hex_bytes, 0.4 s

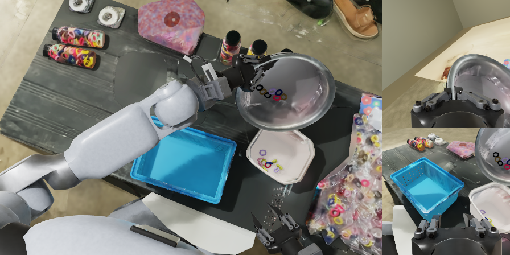R 174 1056 25, -37 67 64, 87 1 50, 46. L 205 942 384, 82 31 48, 35 39 -85, 6. Camera 1260, 0 98 22, 100 0 0

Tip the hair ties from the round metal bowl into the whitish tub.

8008008008008008007DF8B788A8BC7E082E878FFF
